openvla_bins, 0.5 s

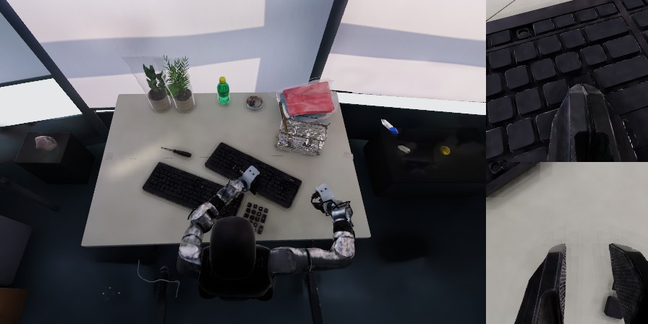R 312 172 1131, -28 -1 96, 86 -44 25, 29. L 62 72 1213, 58 -23 78, 68 66 -32, 0. Camera 1129, 1 -46 -89

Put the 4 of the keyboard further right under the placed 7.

84 104 139 129 111 96 91 128 128 128 128 128 128 0
